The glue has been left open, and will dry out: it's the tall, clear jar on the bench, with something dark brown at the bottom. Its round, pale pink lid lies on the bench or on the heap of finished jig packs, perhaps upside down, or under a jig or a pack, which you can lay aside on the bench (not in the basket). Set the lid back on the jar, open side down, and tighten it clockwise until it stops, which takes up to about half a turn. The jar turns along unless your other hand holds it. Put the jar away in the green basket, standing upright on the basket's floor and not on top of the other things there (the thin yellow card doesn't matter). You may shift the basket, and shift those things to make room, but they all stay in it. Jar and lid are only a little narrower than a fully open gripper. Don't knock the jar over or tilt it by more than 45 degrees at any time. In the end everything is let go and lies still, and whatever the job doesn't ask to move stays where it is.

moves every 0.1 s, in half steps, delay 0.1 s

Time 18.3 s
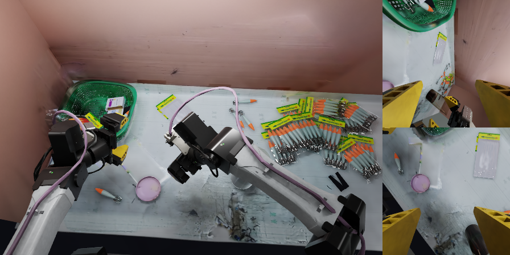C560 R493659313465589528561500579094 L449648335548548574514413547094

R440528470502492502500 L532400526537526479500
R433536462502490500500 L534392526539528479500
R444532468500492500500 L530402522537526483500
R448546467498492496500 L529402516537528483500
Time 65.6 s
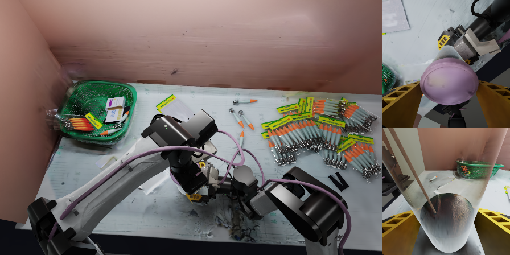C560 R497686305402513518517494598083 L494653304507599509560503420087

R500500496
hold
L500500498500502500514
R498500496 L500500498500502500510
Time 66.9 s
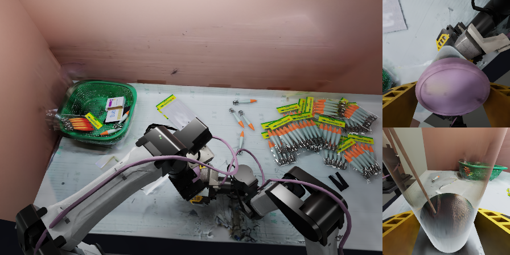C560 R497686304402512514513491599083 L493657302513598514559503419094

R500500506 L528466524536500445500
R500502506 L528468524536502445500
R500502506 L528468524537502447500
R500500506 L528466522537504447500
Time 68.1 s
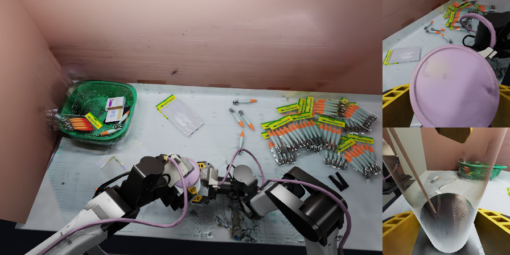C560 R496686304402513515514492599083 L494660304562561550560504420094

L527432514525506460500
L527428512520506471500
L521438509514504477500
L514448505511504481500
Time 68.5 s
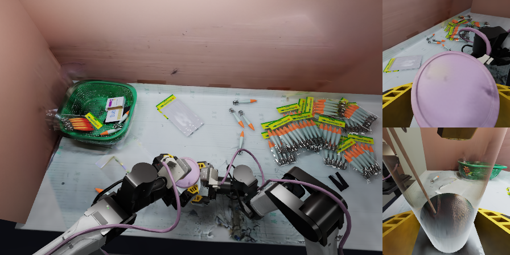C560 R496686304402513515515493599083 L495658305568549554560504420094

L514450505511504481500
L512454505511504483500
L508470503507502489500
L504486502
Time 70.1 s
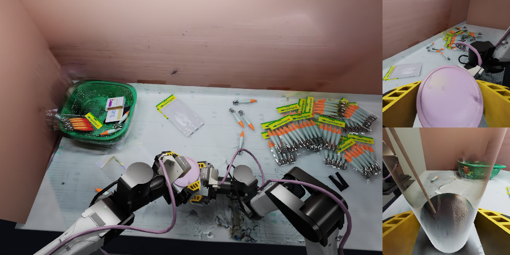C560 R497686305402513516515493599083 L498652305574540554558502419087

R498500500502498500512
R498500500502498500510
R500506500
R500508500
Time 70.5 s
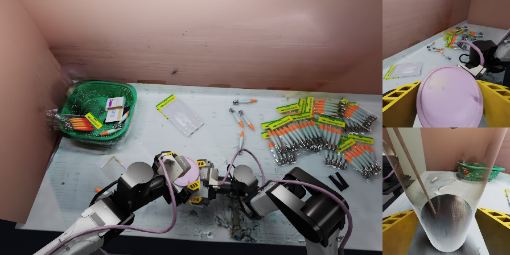C560 R496685305402512516515491598094 L497652306573541555559502419087

R498508498
R524494496496504500500
R554482498496510500500
R556482496496510500500
R564472494498514500500
R567472487498514500500
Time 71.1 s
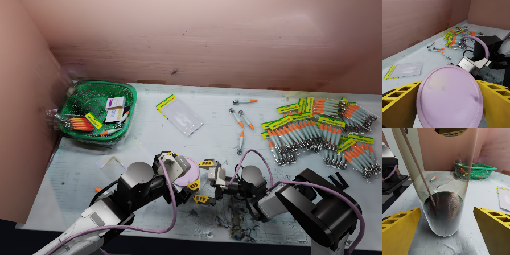C560 R503682305403512521520491598094 L497652306573541555559502419087

R571478483494514498500
R571480485496516500500 L506472504498500502490
R569486483494516498500 L513446507496500506490
R547500481492510499500 L511418513497496508490
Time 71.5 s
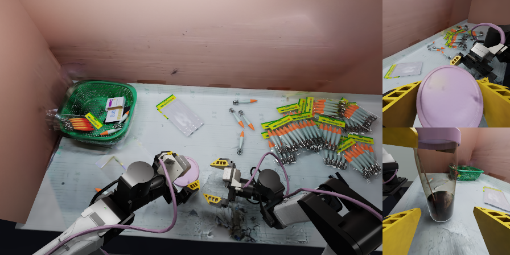C560 R513677303405511529528490596094 L497652306571544555560502420087

R525504488494506498500 L511392517502494504490
R510512495494502498500 L509382517504492502490
R506514494492500499500 L505412512504494500490
R506514494492500499500 L497424512502490500490
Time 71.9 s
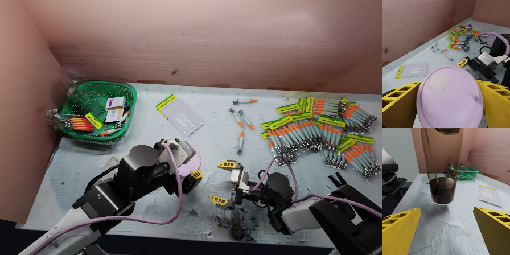C560 R517675302406511532531489595094 L498638309567548557563504422087

R506514494492500499500 L487428517498486500490
R506514494492500499500 L486412523498482500490
R504512496494500498500 L490412523504486496490
R502508498 L482414533505482492490
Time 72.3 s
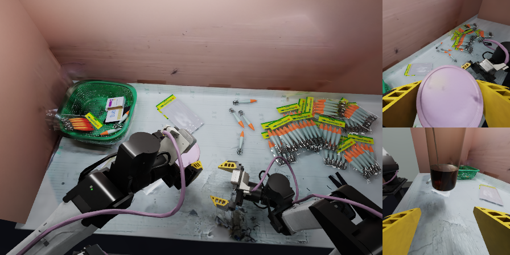C560 R518676302406511532531491595094 L496630312561552560567506426087

R500506498 L473424546504478494490
R500506498 L464426563502472494490
R502506500 L469434552506476494490
R500506500 L466444556509476491490
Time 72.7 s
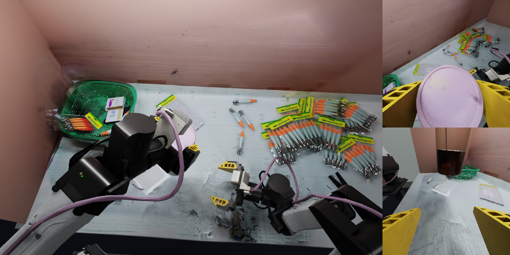C560 R518676302406512532531491595094 L493621318554553566575506434087

R500506500 L462456563509476489490
R500504500 L455462579509474489490
L464460567509478489490
L462454565513480489490
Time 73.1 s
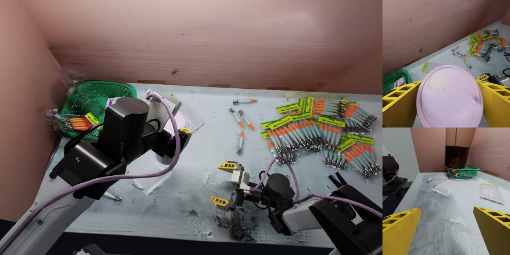C560 R518676301406512531531492595094 L486620328544554571582507444087

L460448565517480487490
L451448575517478487490
L462450565517482487490
L462448565521482487490
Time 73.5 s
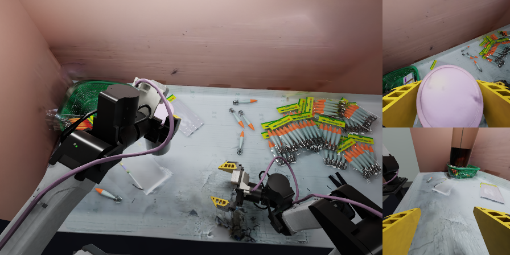C560 R518677301406513531531492595094 L478620337535555576588507454087

L458444565523482486490
L445440576525480486490
L454438567525482486490
L454438563525484486490
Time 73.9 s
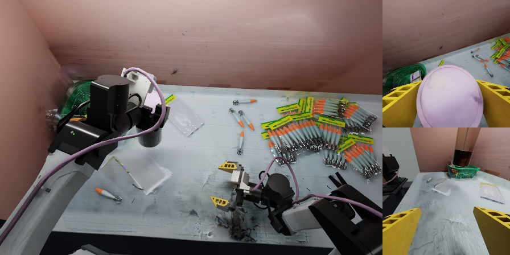C560 R518677301406513531531492595094 L469621345527555579593508464087

L452438561525484488490
L440438568525482488490
L450440560525484488490
L448440556525486490490
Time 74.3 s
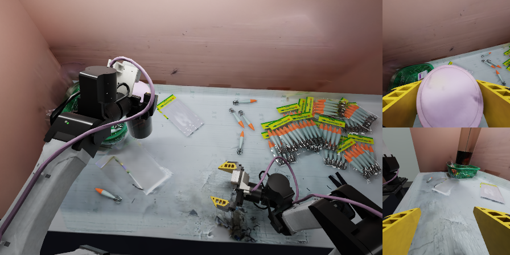C560 R518677301406513531531492595094 L459621353518554582596508474087

L446440554527486490490
L432438561528482492490
L444438554528484492490
L443438552528486492490
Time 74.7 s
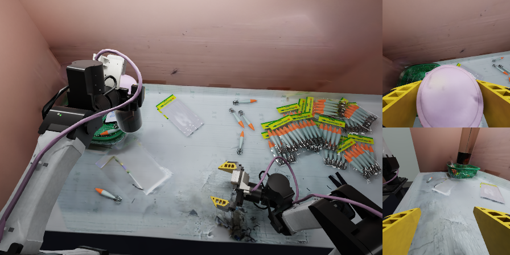C560 R518677301406513531531492595094 L449622359510553584598507483087

L439438548528486494490
L425438553530482494490
L439438546528486494490
L439440546528486496490
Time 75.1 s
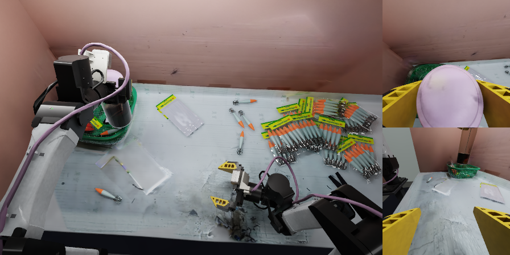C560 R518677301406513531531492595094 L440622364504552585599507491087

L435440545528486496490
L423440549530484498490
L435438543530488498490
L437440548528488498490
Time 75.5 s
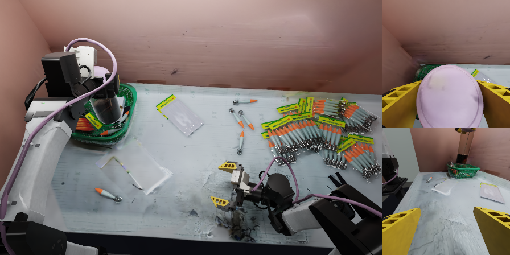C560 R518677301406513531531492595094 L427623369495551586600507502087

L438440554528490498490
L430440563528488500490
L439442552528490500490
L442448556526490500490
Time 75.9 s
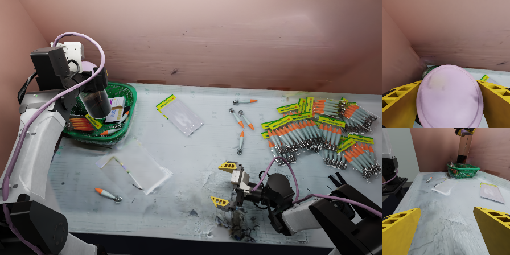C560 R518677301406513531531492595094 L416624375488550586599507510087

L444450560526492500490
L437450570526490500490
L446450558524492500490
L448464554522492501490
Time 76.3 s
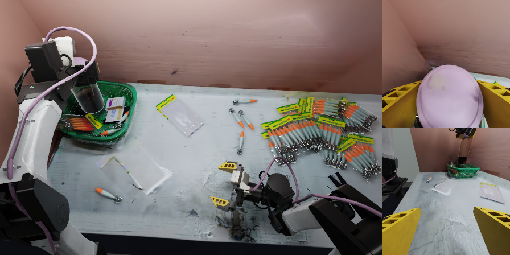C560 R518677301406513531531492595094 L407627382483549585599507515087

L450476554520494501490
L450484558518494501490
L456496555516494501490
L467496544514496501490
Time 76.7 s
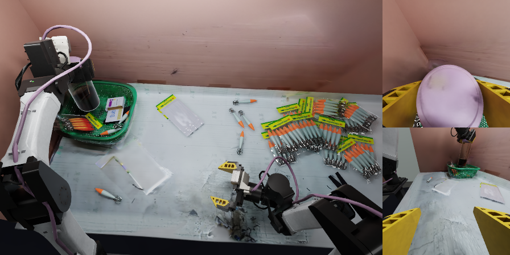C560 R518677301406513531531492595094 L400633389480551583598507519087

L478490538514498501490
L484474533518500501490
L486466529518500501490
L488464525518500501490
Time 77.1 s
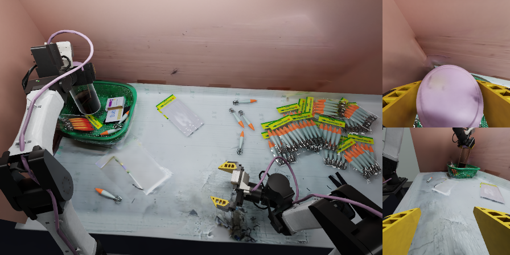C560 R518677301406513531531492595094 L398641392480556581598507520087

L488462525518500501490
L490464523518500501490
L490466523518500501490
L490468523518500501490
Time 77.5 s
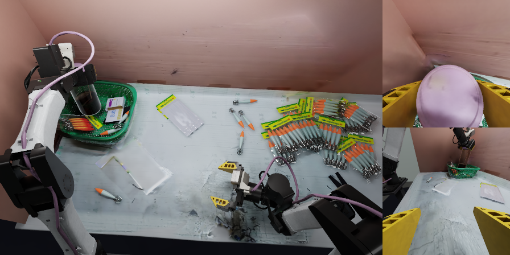C560 R518677301406513531531492595094 L397643393480557580598507520087

L490470523518500501490
L490466523518500501490
L489462521518500501490
L491458521518500501490
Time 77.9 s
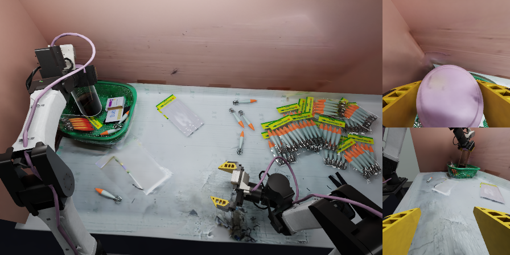C560 R518677301406513531531492595094 L397645394480558579598507520087

L491454519520500501490
L491452519520500501490
L491452519520500501490
L491454519518500501490
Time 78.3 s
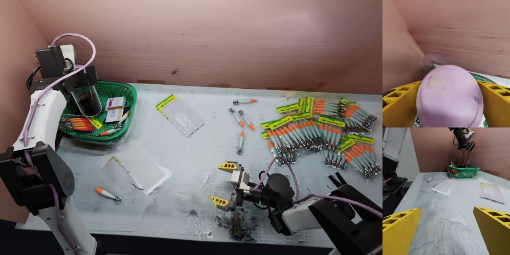C560 R518677301406513531531492595094 L397646394480557579598507520087

L493460515516500501490
L497472512512500501490
L502488506506502500490
L504500502
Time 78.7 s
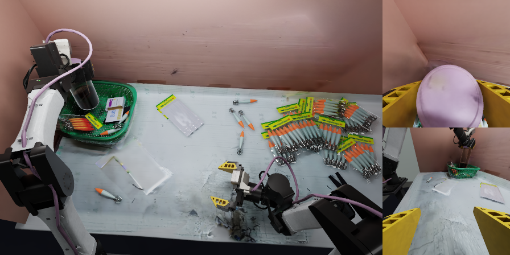C560 R518677301406513531531492595094 L395640396479551583598506521087

L504504498
L502504498
L502504498
L500504498
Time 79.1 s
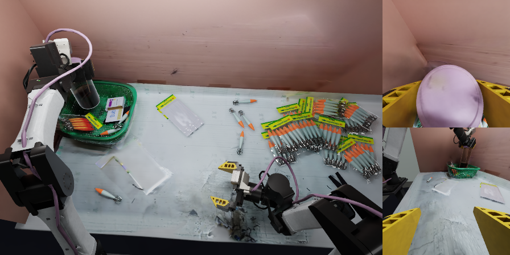C560 R518677301406513531531492595094 L396640396479550584598506520087

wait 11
L502508496
L504514494496498500490
L504516494
L504516494
L506514494498500498490
L506510496
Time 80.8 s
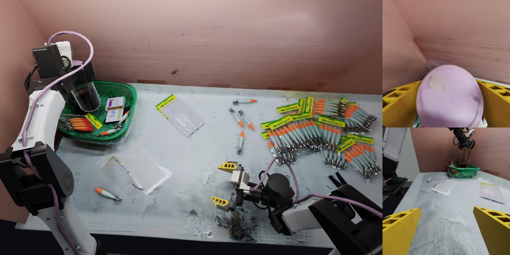C560 R518677301406513531531492595094 L396643396480553582598506520087

L506504498
L506504498
L506504498
L504502498
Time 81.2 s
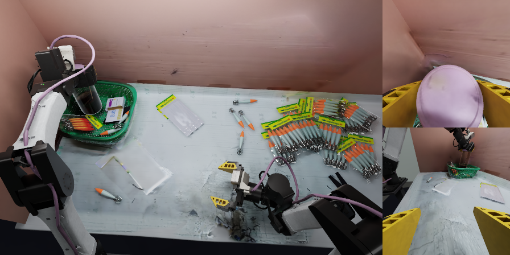C560 R518677301406513531531492595094 L396646395480554582598506520087

L504494500
L504490502506498502490
L504490502506498502490
L504492502506498502490
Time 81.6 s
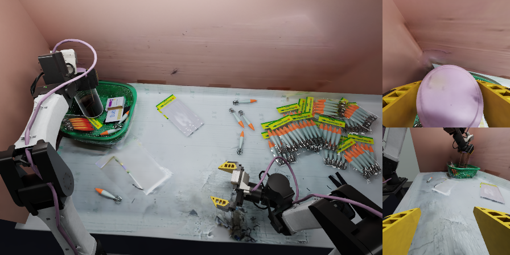C560 R518677301406513531531492595094 L396650395480556581598506520087

L504496502506500502490
L506500502
L506502502
L504498502506500502490
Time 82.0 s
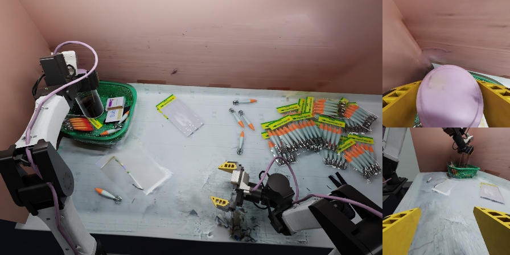C560 R518677301406513531531492595094 L396652395480555581598505520087

L504500502506500502490
L506504500
L506508500
L506514496
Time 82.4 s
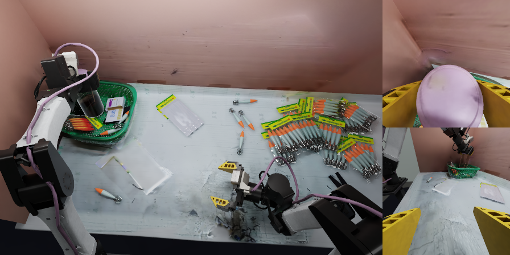C560 R518677301406513531531492595094 L396652395480553582598506520087

L508520495
L508524493
L500500500500500500490
L500500500
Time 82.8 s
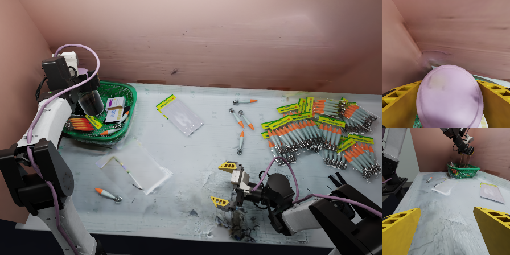C560 R518677301406513531531492595094 L396652396480550584598506521087

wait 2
L500504498
L500506498
L500506498500500500514
L500506498500500500509
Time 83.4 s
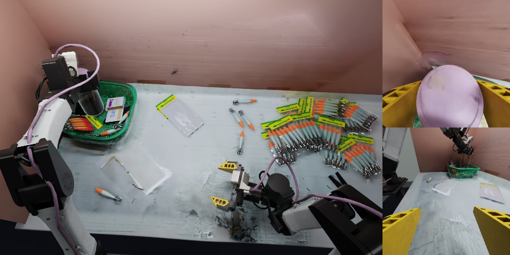C560 R518677301406513531531492595094 L396652396480550584598506521087

L500506498500500500508
L504518494494500498500
L505524490490500499500
L505526490488500497500
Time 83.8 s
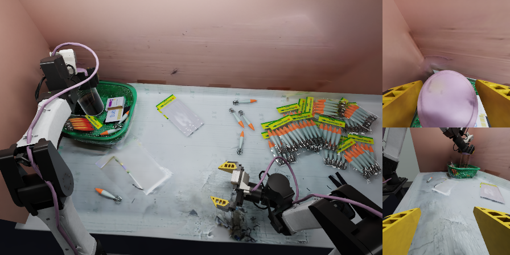C560 R518677301406513531531492595094 L395650397479546586598506521094

L505526490488500497500
L505524490490500497500
L510500469494500498500
L517474451
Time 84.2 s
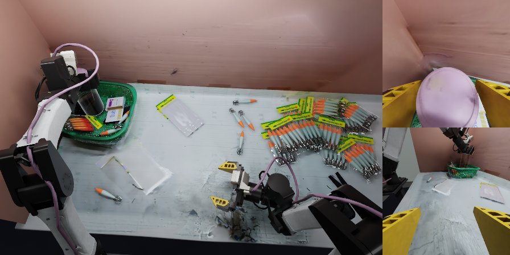C560 R518677301406513531531492595094 L395651396479549585598506521094

L521450428502500500500
L521430422506500502500
L522414416512500503500
L522408414514500503500
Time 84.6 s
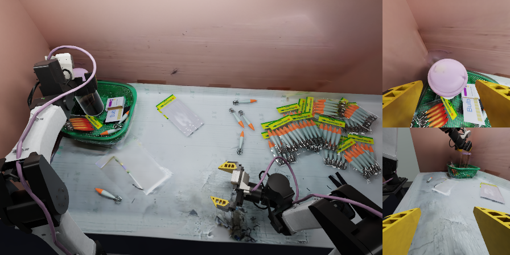C560 R518677301406513531531492595094 L397645387479549585598506521094

L521426424512500503500
L518440437510500503500
L512476463
L507506483
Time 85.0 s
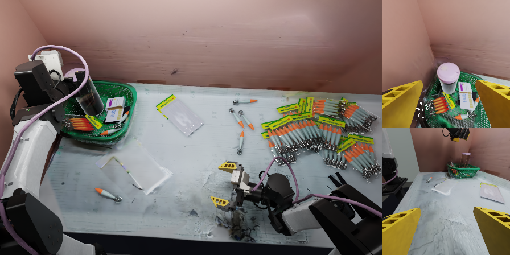C560 R518677301406513531531492595094 L401627373477539589597506522094

L504524498
L504528502494502498500
L504526502
L504520502
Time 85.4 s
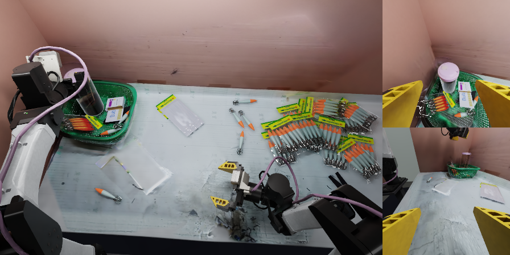C560 R518677301406513531531492595094 L401627372477539589597506522094

L502514504
L500508504
L502506504
L502506504
L500506504
L500506504
L500506504
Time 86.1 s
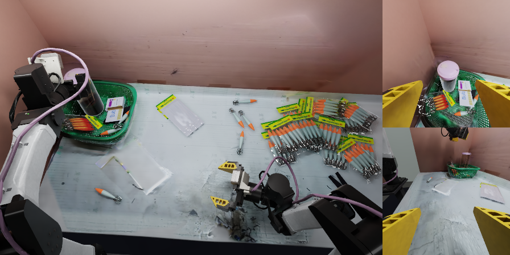C560 R518677301406513531531492595094 L401629372478540589597506522094

hold
hold
hold
hold
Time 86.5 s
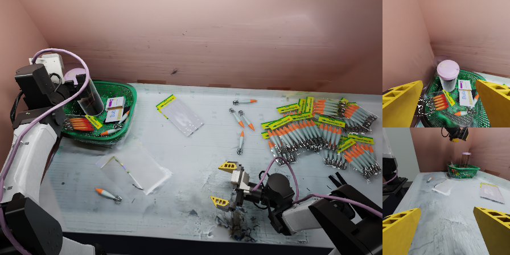C560 R518677301406513531531492595094 L401629372478541589597506522094

hold
hold
hold
hold
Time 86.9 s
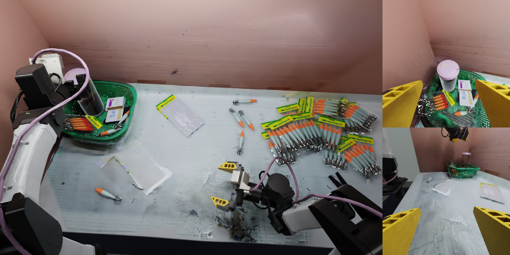C560 R518677301406513531531492595094 L401629372478541589597506522094

hold
hold
hold
hold
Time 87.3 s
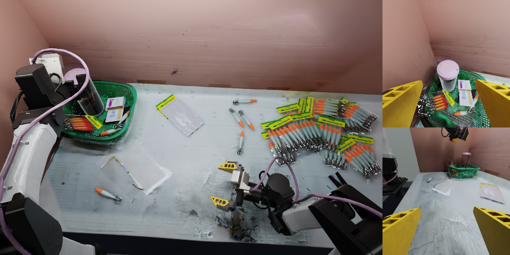C560 R518677301406513531531492595094 L401629372478540589597506522094

hold
hold
hold
hold
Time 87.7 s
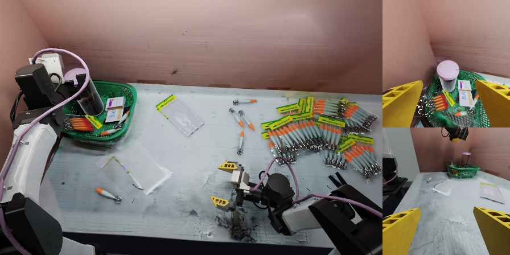C560 R518677301406513531531492595094 L401629372478540589597506522094

done
